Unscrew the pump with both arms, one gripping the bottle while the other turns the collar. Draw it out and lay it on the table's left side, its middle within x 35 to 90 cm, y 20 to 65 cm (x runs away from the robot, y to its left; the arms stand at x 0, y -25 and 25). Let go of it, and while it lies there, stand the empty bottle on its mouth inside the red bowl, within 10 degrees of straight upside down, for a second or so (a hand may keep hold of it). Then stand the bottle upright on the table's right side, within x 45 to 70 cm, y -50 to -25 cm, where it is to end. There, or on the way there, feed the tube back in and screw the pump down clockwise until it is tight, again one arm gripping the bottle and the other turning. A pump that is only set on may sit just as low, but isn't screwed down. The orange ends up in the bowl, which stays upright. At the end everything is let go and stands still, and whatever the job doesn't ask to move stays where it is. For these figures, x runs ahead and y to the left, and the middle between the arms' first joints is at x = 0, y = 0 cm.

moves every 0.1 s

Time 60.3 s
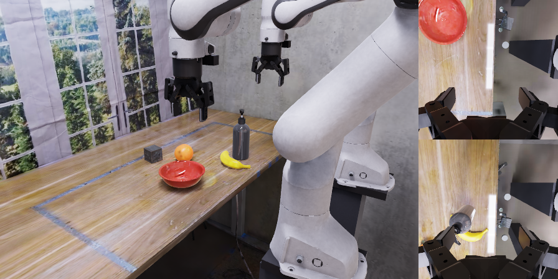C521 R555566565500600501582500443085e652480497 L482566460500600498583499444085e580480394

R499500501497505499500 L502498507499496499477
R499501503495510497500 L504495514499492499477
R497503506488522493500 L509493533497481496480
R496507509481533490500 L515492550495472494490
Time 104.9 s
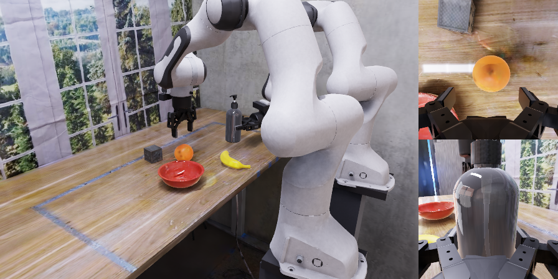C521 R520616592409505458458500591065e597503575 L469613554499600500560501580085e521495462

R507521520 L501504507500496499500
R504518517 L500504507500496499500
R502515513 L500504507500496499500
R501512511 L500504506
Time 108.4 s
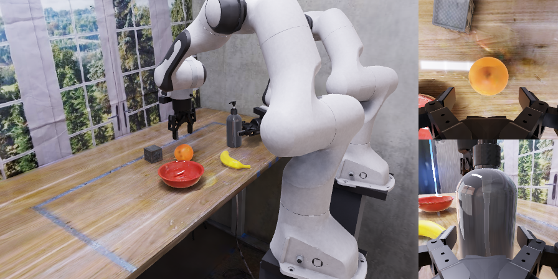C521 R522624597410503457457500590082e597511582 L470617556501600499556501583085e520498465

R500500500500500499505 L499539503
L498543505
L497539505
L497534506
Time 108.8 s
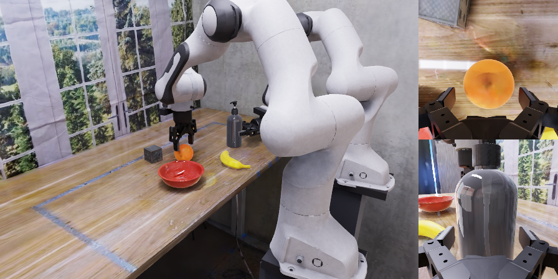C521 R522624597410503457457500590085e597511582 L470629555501600498556501583085e518503468

R506497503 L497525506
R512493506 L497519506
R529483513 L497512505
R543473520 L497508505
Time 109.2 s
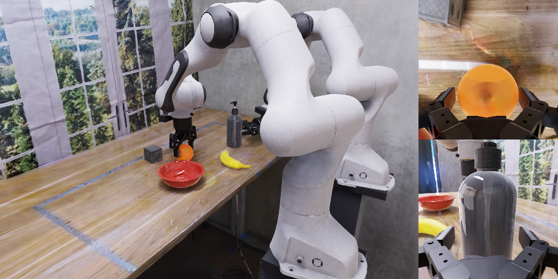C521 R525623599410504456456500590085e599510582 L470635556501600498556501583085e517507471

R553465525 L497504504
R558460526 L498502504
R547465520 L498501504
R534472512 L498500503
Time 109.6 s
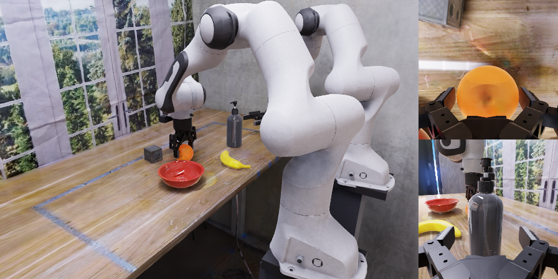C521 R542614608410504457457499590085e606506581 L470636556501600498556501583085e517507471

R517482503 L498501503
R505490497 L498501503
R499494494 L498501503
R498495494 L499501503
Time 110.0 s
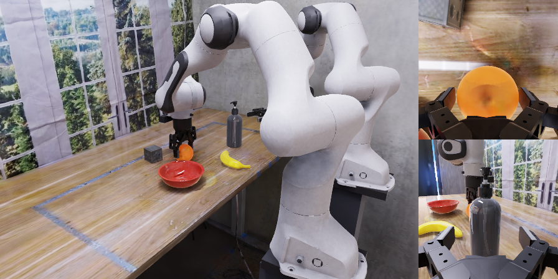C521 R545611610410504457457499590085e608504580 L470635556501600498556501583085e517507471

R498495494 L499501503
R498495494 L499501503
R498496495 L498501503
R499496496 L498501503
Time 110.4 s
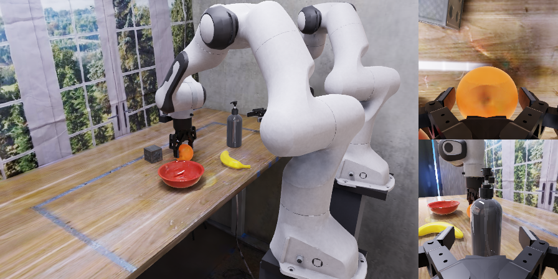C521 R545611609410504457457500590085e608504580 L470635556501600499556501583085e517507471

R499496497 L499501502
R499496497 L499501501
R499496497
R499496497
R499496497
R499496497
R499497498
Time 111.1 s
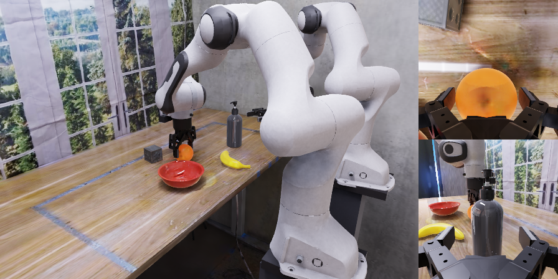C521 R544610608410503457457500590085e608504579 L469636557500600500556500583085e517507471

R500498499
hold
hold
hold
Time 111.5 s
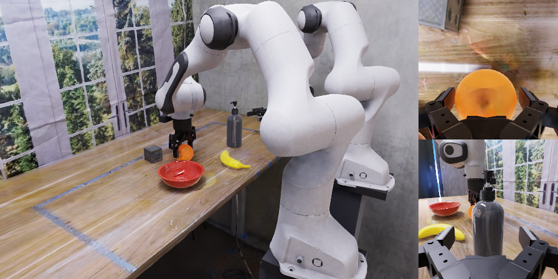C521 R544610608410504457457501590085e608503579 L469636557500600500556500583085e517507471

hold
hold
hold
hold
hold
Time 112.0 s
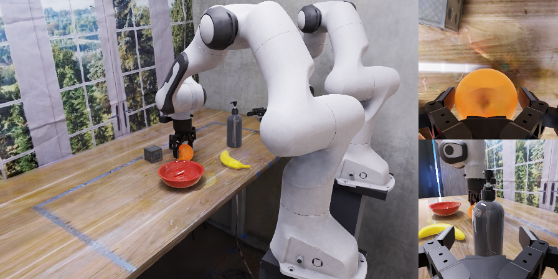C521 R544610608410504457457501590085e608503579 L469636557500600500556500583085e517507471

L500498499500500500460
L500498499500500500460
L500498499500500500460
L500499499500500500460
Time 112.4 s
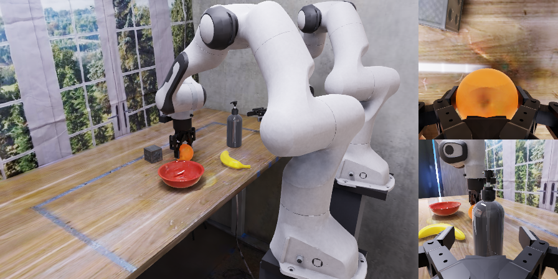C521 R544610608410504457457501590085e608503579 L469636557500600500556500583072e517507471

L500500499500500500460
L500500499500500500460
L500500499500500500460
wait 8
L501492498
L501484496
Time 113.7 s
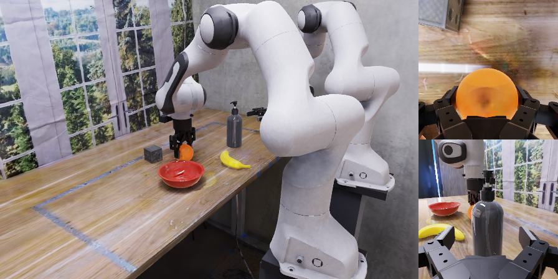C521 R544610608410504457457501590085e608503579 L469636557500600500556500583072e517506471

L501466488
L501449481
L503436461499499500490
L505430444
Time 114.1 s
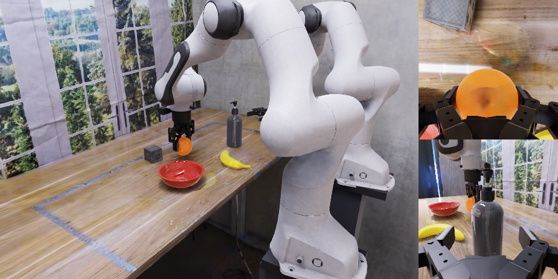C521 R544610608410504457457501590085e608503579 L468624553498600501555500583072e520499465

L508444424499497498490
L510460411499497498490
L512486407499497498490
L512506411
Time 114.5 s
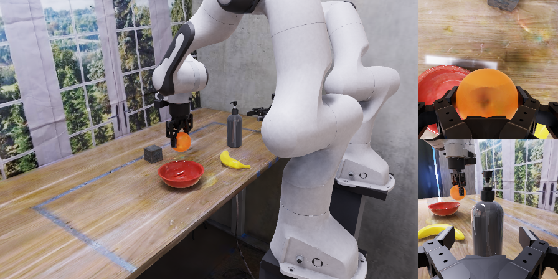C521 R544610608410504457457501590085e608503579 L469614529498600499550502586072e525486451

L512523428501499498490
L511532443
L508534463
L505533477
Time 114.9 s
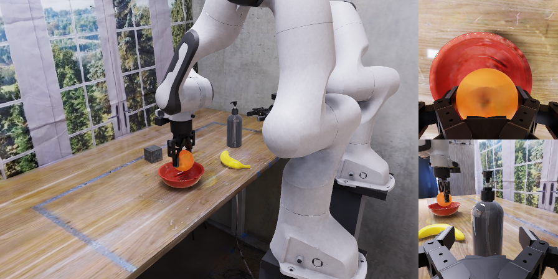C521 R544610608410504457457501590085e608503579 L473624510499600498548502588072e526483445

L502529490502502499490
L499528498502502499490
L496524503501503499490
L495521505
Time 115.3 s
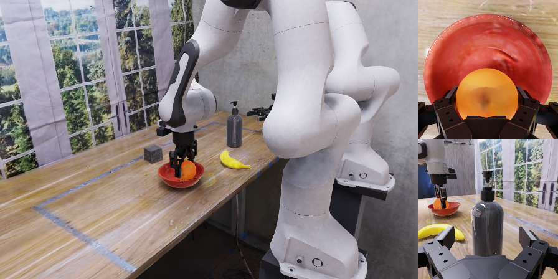C521 R544610608410504457457501590085e608503579 L474631507500600499548501588072e525484447

L494516507
L494512507
L493508508
L494507507
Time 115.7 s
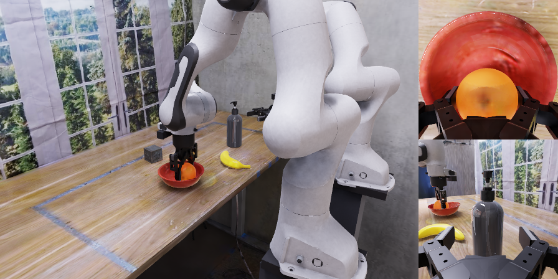C521 R544610608410504457457501590085e608503579 L474633507499600499549501587072e524485448

L494508507
L494507507
L494507507
L494507507
L494507507
L494507507
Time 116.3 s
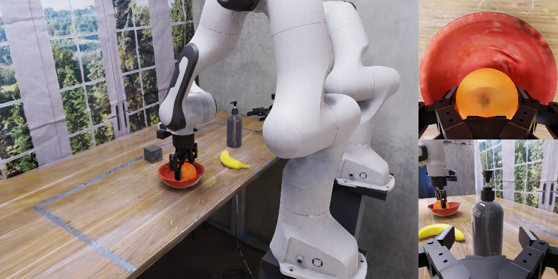C521 R544610608410504457457501590085e608503579 L474633507499600500549501587072e523485448

L495507507
L496507506
L498506504
L500505502
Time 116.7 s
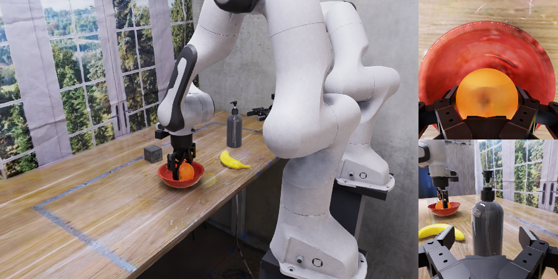C521 R544610608410504457457501590085e608503579 L472634508500600500550500586072e523486449

L501505501
L502505501
L502505500
L502505500
L502505500
L502505500
L502505500
L502505500
L502505500
L502505500500500500514
L502505500500500500513
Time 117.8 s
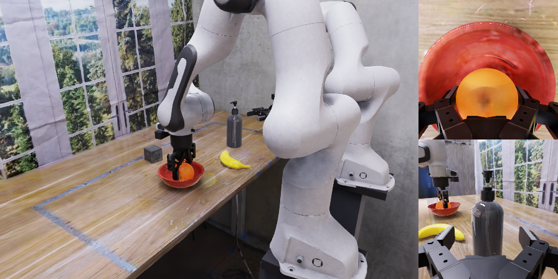C521 R544610608410504457457501590085e608503579 L472634508500600500550500586074e522486450

L502505500500500500513
L502503501500500500508
L501498502
L500494503
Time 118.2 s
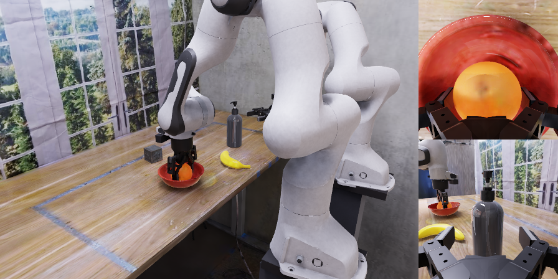C521 R544610608410504457457501590085e608503579 L473637507500600499550500586085e521488451

L500493504
L500493504
L500493503
L500493503
L500493503
L500493503
L500493503
L500493503
L501494502
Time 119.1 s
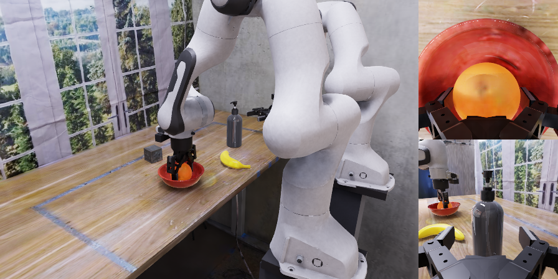C521 R544610608410504457457501590085e608503579 L472636508500600500550500586085e521487451

L502486501
L502479500
L503457500
L504439498
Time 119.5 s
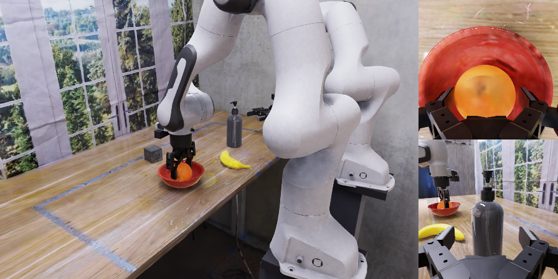C521 R544610608410504457457501590085e608503579 L471632509499600501550500586085e523485448

L505424496
L506416495
L507429493
L507444492
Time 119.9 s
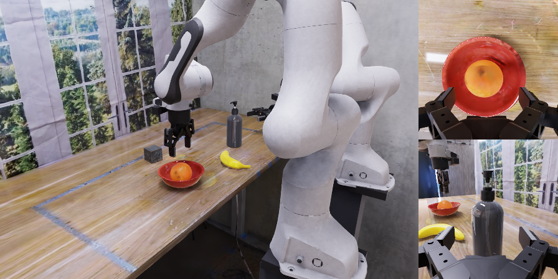C521 R544610608410504457457501590085e608503579 L471611511499600502550499586085e531478438

L507468491
L507485491
L506496491
L506499491
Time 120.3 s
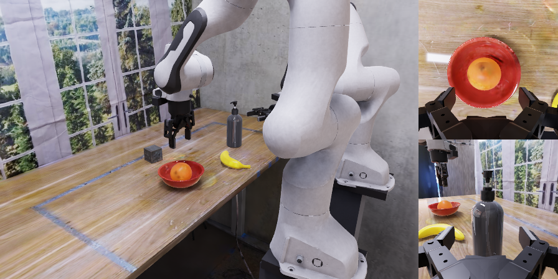C521 R544610608410504457457501590085e608503579 L471605510499600502551499586085e535477434

L506499492
L505499492
L505499492
L505499492
L505499492
L505498492
L504498493
L503497495
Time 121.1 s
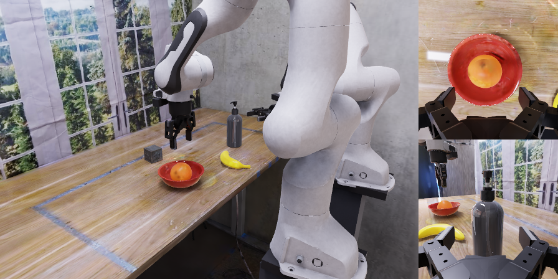C521 R544610608410504457457501590085e608503579 L472606509500600501551499586085e535477434

L502497496
L502496496
L501496496
L501496495
L501496495
L501496496
L501496496
L501496496
L501496496
L501496496
L501497496
L501497497
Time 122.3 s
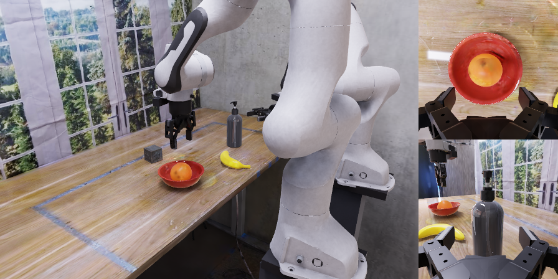C521 R544610608410504457457501590085e608503579 L472605509500600501551499586085e535476434

L501499497
L501500498
hold
hold
hold
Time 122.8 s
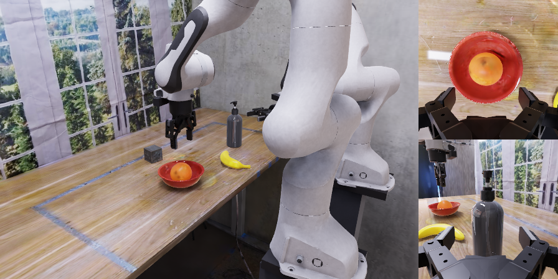C521 R544610608410504457457501590085e608503579 L473605509500600500551500586085e535476433

hold
hold
hold
hold
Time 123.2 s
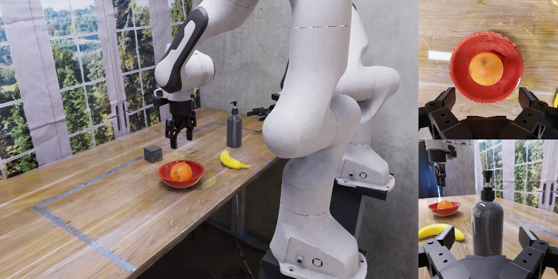C521 R544610608410504457457501590085e608503579 L473605508500600500551500586085e535476433

done
